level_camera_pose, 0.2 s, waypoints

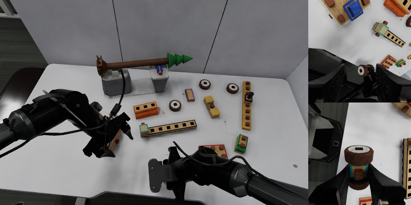R 38 618 155, -30 95 13, -10 -17 98, 31. L -99 529 222, 37 93 -2, 72 -28 63, 64. Camera 697, 0 82 57, 100 0 0
R510654289470595513490483598031 L475632306537593498572472563064

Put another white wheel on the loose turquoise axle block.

R514658291486599505479492597000 L475632306537593498572473563064
